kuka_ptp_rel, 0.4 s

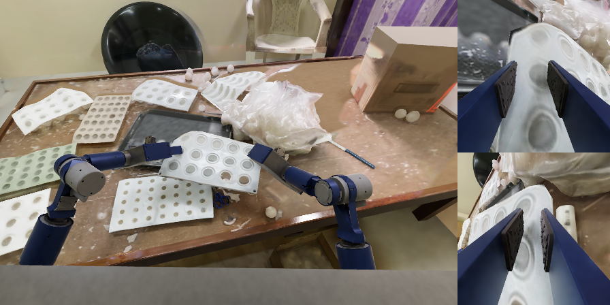R joints -92 102 73 -120 -1 68 39, 558 -86 115, 75 33 -58, -18 -74 -65, 17. L joints -94 -88 117 -123 -11 71 -32, 581 184 116, 65 -50 -58, -18 -84 51, 33. Torso joints 205. Base. Camera 116 0 657, 65 1 -76, 1 -100 0

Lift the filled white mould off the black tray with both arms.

R: PTP_REL {A1 -0.16, A2 -0.16, A3 0.04, A4 -0.07, A5 0.31, A6 -0.29, A7 0.00}
R: GRIP(13.6)
L: PTP_REL {A1 0.04, A2 -0.01, A3 -0.02, A4 -0.04, A5 -0.21, A6 -0.07, A7 0.06}
L: GRIP(28.3)
SET_base({forward -4.3, left 8.1, turn_left -2.29})
